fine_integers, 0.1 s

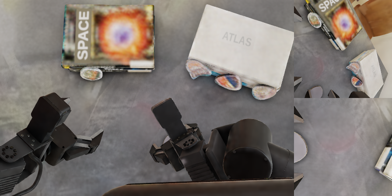R 252 -25 33, 34 18 -92, 50 -87 2, 82. L 284 163 171, 51 -49 -70, -70 -72 0, 88. Camera 154 38 911, 22 -1 -98, -2 -100 0
25154,-2492,3277,-28998,-7774,-5874,8237,28358,16309,17089,24655,-9967,10250,8760

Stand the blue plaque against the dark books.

24297,-2088,3114,-28692,-8537,-5045,8714,28359,16312,17084,24649,-9971,10252,8800
